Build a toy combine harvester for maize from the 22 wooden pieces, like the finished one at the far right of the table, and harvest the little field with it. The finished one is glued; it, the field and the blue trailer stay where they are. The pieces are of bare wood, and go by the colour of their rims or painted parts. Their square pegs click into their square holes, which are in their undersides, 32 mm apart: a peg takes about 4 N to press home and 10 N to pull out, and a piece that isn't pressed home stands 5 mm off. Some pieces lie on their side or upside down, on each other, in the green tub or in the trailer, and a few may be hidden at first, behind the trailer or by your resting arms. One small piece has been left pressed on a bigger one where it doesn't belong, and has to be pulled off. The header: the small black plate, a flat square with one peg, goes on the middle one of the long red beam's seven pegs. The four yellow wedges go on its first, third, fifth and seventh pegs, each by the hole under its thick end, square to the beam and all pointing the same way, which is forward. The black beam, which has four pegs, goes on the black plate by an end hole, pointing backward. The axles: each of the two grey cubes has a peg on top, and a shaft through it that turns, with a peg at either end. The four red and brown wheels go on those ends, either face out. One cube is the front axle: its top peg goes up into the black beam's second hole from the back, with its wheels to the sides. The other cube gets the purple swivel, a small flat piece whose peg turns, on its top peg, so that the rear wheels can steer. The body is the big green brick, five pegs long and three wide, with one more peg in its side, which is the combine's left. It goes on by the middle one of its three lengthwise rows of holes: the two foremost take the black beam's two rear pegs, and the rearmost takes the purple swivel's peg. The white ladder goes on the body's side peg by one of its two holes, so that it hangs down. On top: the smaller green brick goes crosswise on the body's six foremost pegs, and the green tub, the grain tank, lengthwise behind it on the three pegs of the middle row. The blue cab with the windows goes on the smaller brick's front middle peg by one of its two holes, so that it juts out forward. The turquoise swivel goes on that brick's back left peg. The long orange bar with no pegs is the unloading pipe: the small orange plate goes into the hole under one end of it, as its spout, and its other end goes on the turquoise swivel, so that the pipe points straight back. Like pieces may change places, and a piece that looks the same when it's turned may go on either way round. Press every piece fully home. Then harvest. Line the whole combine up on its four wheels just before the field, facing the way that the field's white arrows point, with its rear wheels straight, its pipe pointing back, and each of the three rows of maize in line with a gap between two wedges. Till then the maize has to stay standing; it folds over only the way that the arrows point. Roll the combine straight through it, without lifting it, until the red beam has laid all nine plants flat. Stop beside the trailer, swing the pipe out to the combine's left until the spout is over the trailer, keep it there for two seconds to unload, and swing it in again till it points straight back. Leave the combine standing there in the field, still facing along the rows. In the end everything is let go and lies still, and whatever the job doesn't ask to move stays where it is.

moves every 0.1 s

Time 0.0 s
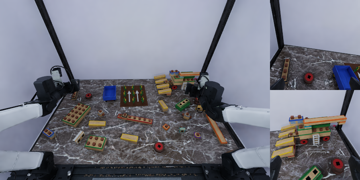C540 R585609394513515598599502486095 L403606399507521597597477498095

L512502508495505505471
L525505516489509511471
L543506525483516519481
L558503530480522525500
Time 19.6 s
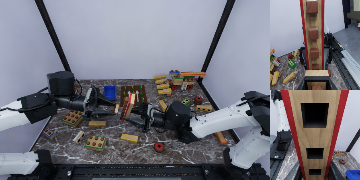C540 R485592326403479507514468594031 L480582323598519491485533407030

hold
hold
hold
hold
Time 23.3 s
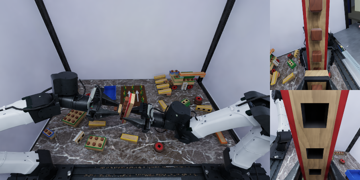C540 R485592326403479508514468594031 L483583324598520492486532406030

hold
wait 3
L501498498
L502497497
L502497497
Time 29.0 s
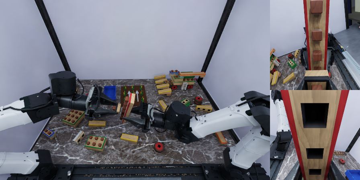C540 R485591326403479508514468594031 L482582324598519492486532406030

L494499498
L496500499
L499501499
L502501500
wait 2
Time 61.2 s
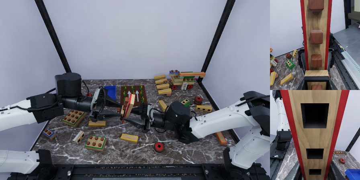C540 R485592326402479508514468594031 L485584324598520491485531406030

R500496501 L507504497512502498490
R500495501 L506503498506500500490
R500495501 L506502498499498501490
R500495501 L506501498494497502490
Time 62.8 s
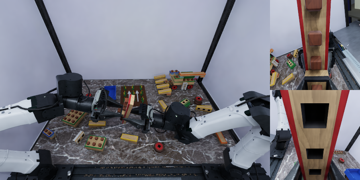C540 R485593326402479509515468593031 L486584323597521492485533407030

R501496501 L497495501500500499490
R501496499 L497496500
R501496499 L498496499
R501497499 L498496499
R501497499 L498496499
R501497499 L498496499
R502497499 L498496499
R502497499 L498496499
R502497499 L498497499
R502497499500499501514 L498496499
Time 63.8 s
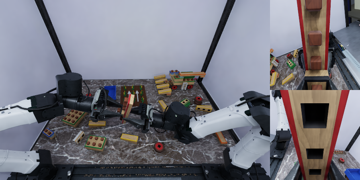C540 R485592326402480509515468594031 L486584324597521491485533407030

R502497499500499501513 L499497499
R502497499500499501513 L499496499
L500496501
R501502499 L502497503
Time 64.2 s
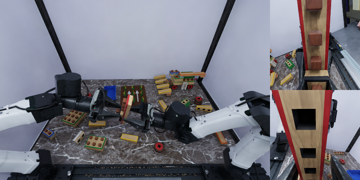C540 R485591326403478508515469594043 L485584323597521490483532407030

R501502499 L502497503
R517506498 L502497503
R535510497 L502497503
R541517520495507491500 L502497503
R537522543490514485500 L502498502
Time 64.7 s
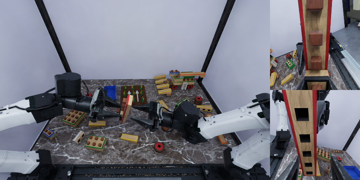C540 R494589329403477512519469593043 L485584323597521490484532407030

R526528563482519478500 L513503515498496507490
R519545571475521471500 L524508527495492515490
R522553574470524467500 L534516542492488527490
R530554572467526467500 L534528549491484537490
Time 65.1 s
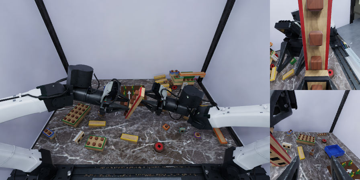C540 R503591351407497536536479591043 L493584332594533496486526404030

R546554563465527468500 L524540544491485544490
R557553555464528469500 L514551536492486549490
R568552542464529470500 L499561527492489553490
R575551531463529471500 L487565520493491555490
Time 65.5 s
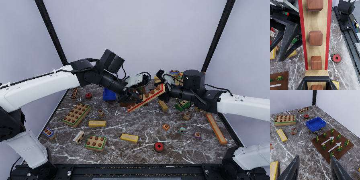C540 R517595369421524556556491583043 L504591346579562503491516402030

R582548514463528473500 L475570514494494557490
R587545503462528474500 L466574509495496558490
R589541487462527476500 L466582504496499552490
R589536476462526477500 L469588502497502547490
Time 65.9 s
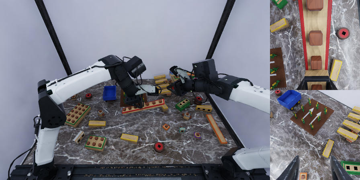C540 R545599376449557565579501561043 L503614354537593503491506401030

R586539462463525479500 L473590500498503538490
R584542453463525480500 L482585503499504529490
R574548448465522482500 L486577502501504522490
R564549448468519484500 L488573501501504518490
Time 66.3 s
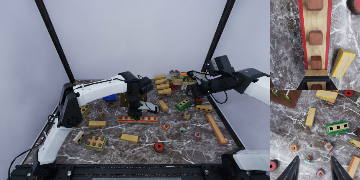C540 R568605368474578556592503538043 L499639355511599500489501401030

R548543454473515487500 L491561500501503513490
R537539460477511489500 L494549498501503509490
R524534469481507491500 L495532497501503506490
R515530476484503493500 L495521496501503505490
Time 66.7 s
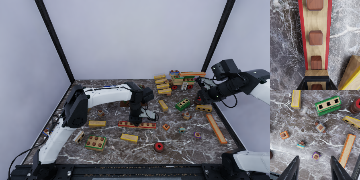C540 R578610361485586548596502527043 L499652356506600500488501401030

R509525482487501495500 L494516495501502505490
R506523485489501495500 L492516493500502506490
R506522486489500495500 L490517492499502507490
R505522486490500496500 L490515492499502507490
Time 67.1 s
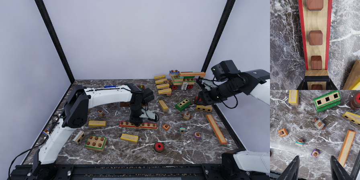C540 R579612359487588546597501526043 L500653357507600502487503401030

R504519488491500496500 L489516492499502507490
R502513492493500497500 L489517491499502507490
R501506497496500498500 L488516491498502507490
R500502499 L489512491499502507490
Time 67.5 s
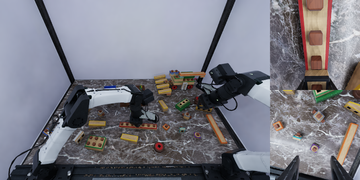C540 R580616356490591539597500525043 L500655357507600502488503401030

L489510491499502507490
R499498501 L489510491498502507490
R499498501 L488510491498502508490
R499498501 L489509491498502507490
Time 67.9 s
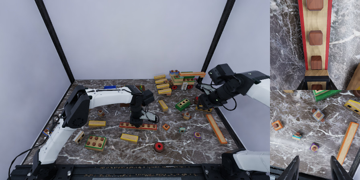C540 R580616356490592538597500525043 L500656356506600502487503401030

R499498501 L490507493498501506490
R499498501 L491505495498501505490
R499498501 L492504497498500504490
R499498501 L495503498
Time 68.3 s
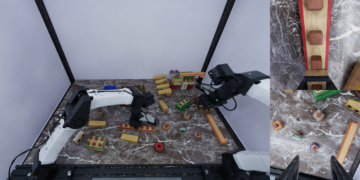C540 R580616356490592538597500525043 L498657355502600501485502401030

R499498501 L497501499
R499498501
R499498501
R500498501
R500498501
R500498501
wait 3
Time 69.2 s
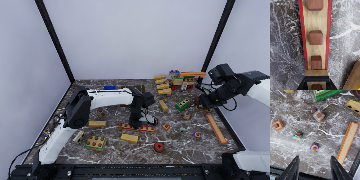C540 R580616356490592538597500525043 L497657355501600501485501401030

hold
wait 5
R500505497496504501522 L500501500500500500522
R501512493491509502522 L501501500500500499522
R503522484483518502514 L500501500500500500521
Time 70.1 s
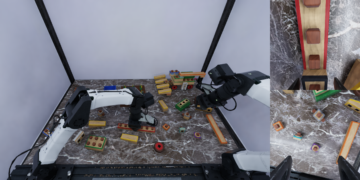C540 R580616356490592538598502521065 L496658354500600500485500401050

R505530474476525502500 L503499501
R508543464470531501500 L506479503501500497500
R509553457467535499500 L506462503502500497500
R509565457471531498500 L499438509502496496500
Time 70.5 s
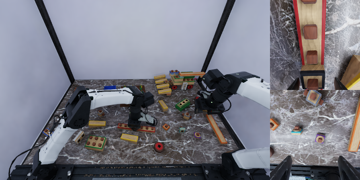C540 R581627350496598517600505494065 L496655354499600500485499401051

R508572459475525497500 L492423513503492495500
R505563470484516498500 L475418519503485494500
R501551484491510499500 L460416524504479493500
R499531493496505500500 L446418527506473491500
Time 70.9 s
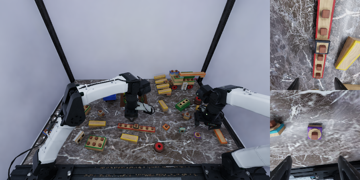C540 R584644342500600502597500477065 L489638360500600500497500400051

R498518495498503500500 L441421528508469488500
R499510494497502500500 L434434522509466487500
R500509490496501500500 L430448518508464488500
R501509488495501499500 L429460514509462487500
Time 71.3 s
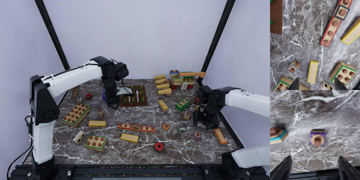C540 R583646344499600504597502475065 L466621365505600505531503405051

R501509487494500499500 L433466514512460486500
R501508488494500499500 L433472508514459485500
R501505491496500500500 L433475504515458484500
R501503493497500500500 L433482499517457484500
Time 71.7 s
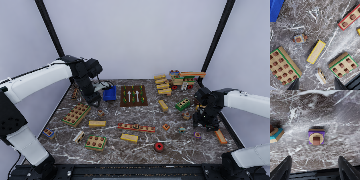C540 R583648342500600501597501475065 L441617364509599514566505425051

R501501496 L434487496518456484500
R501499498 L444492493517460485500
R501499498 L453493494517463486500
R501499498 L468492499516471488500
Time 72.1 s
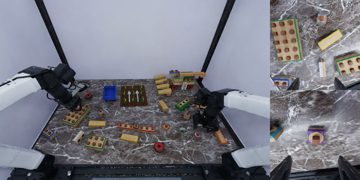C540 R583648341499600500597501475065 L420618356509596527591503458051

L478493502514477490500
L490491508511486493500
L498491511510492495500
L503490513509496496500
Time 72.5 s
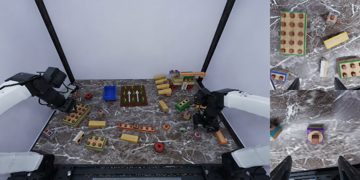C540 R583648341500600499597500475065 L415618355509594532596501471051

L503491512508497496500
L503490512508497497500
L503490512508498497500
L503491510507498497500
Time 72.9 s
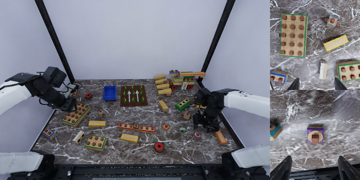C540 R583648341500600500597500475065 L416618356510593534596500472051

L502493507506499498500
L501495504504499499500
L500498502
hold
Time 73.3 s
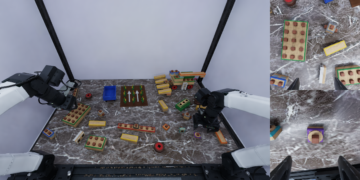C540 R583648341500600500597500475065 L416615358511591540596500474051

L499502500
L499502499
L499502499
L499502499
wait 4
R500511501
R501522501500501499500
R501533501
R500540502
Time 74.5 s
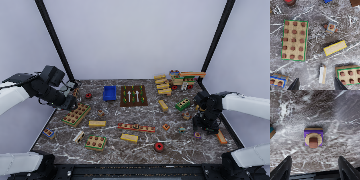C540 R583653339500600497597499475065 L416616358511591540596500474051

R499534506
R498527509504501500500
R498516510505501501500
R499510508504501500500
